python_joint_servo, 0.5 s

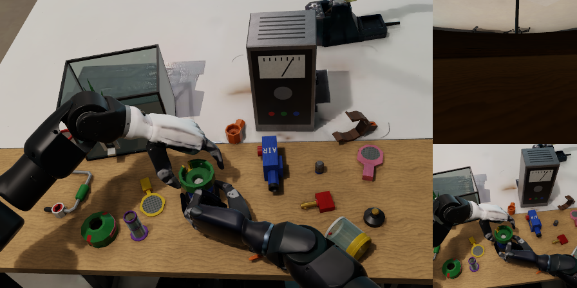R joints -34 -20 56 22 -141 19 -36, 442 26 31, 82 53 -21, -55 84 0, 57, tips -18 66 182, -20 143 190, -26 87 129, -44 91 126, -64 96 121. L joints -50 21 -29 20 27 -20 -54, 448 30 67, -41 -27 -87, 55 -83 0, 74, tips 9 81 159, 8 176 161, 19 114 109, 37 109 105, 54 114 103. Camera 12 -189 710, 60 23 -76, 19 -97 -14
right.servo_j([-0.586, -0.355, 0.970, 0.391, -2.458, 0.336, -0.625])
right.gripper.move(0.057)
right.move_thumb(-0.018, 0.066, 0.182)
right.move_index(-0.020, 0.143, 0.190)
right.move_middle(-0.026, 0.087, 0.129)
right.move_ring(-0.044, 0.091, 0.126)
right.move_little(-0.064, 0.096, 0.121)
left.servo_j([-0.865, 0.363, -0.511, 0.342, 0.471, -0.343, -0.939])
left.gripper.move(0.074)
left.move_thumb(0.009, 0.081, 0.159)
left.move_index(0.008, 0.176, 0.161)
left.move_middle(0.019, 0.114, 0.109)
left.move_ring(0.037, 0.109, 0.105)
left.move_little(0.054, 0.114, 0.103)

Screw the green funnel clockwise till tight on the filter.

right.servo_j([-0.583, -0.360, 0.972, 0.369, -2.461, 0.319, -0.612])
right.gripper.move(0.062)
right.move_thumb(-0.018, 0.067, 0.182)
left.gripper.move(0.079)
left.move_ring(0.036, 0.109, 0.105)
